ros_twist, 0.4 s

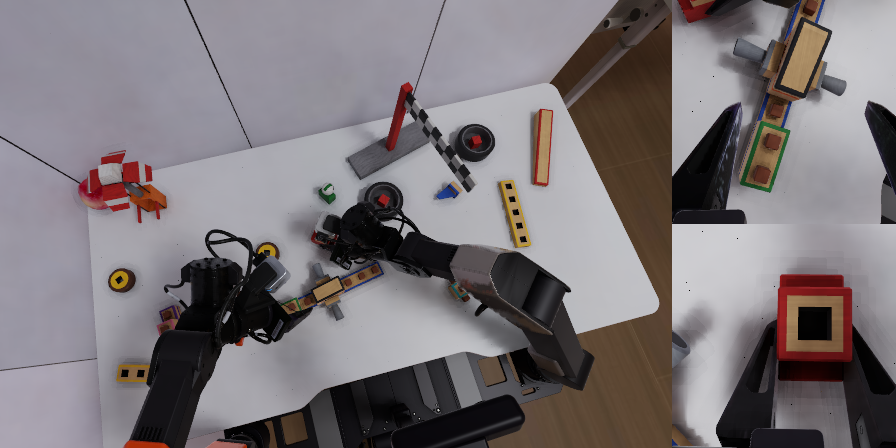R 374 59 18, 41 57 -71, 80 -60 -1, 31. L 254 145 146, 15 -65 -74, -84 -48 25, 72. Camera 177 86 823, 27 -7 -96, -26 -97 0

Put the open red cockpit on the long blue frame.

right_twist: {linear: {x: 0.002, y: -0.001, z: 0.067}, angular: {x: 0.07, y: 0.10, z: -0.04}}
right_gripper: {position: 0.000}
left_twist: {linear: {x: 0.033, y: 0.001, z: 0.034}, angular: {x: -0.49, y: 0.11, z: 0.42}}
left_gripper: {position: 0.068}
